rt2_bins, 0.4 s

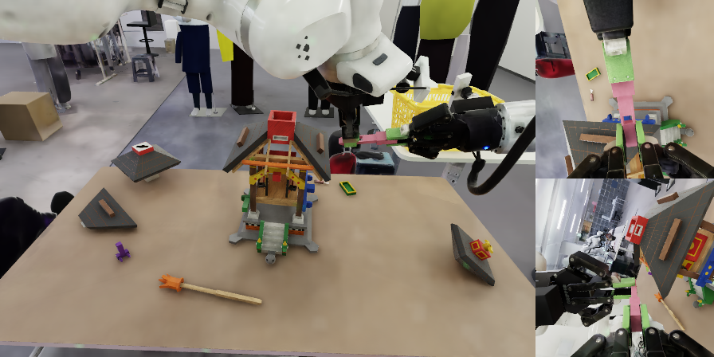R 407 -211 326, 17 96 -22, 38 -27 -89, 13. L 417 -134 318, 36 -27 -89, -92 7 -39, 16. Camera -101 18 577, 82 1 -57, 3 -100 2

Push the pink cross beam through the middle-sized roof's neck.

0 128 128 128 128 128 128 255 128 128 128 128 128 128 168
